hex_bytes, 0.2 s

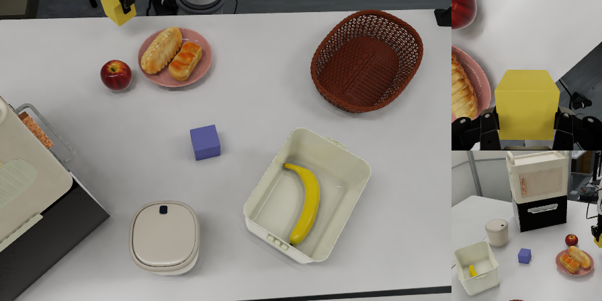R -268 741 765, -2 100 2, -73 -3 69, 58. Camera 858, 1 91 42, 100 -2 0

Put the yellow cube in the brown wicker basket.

7536B67CB7F77F67D3CE0
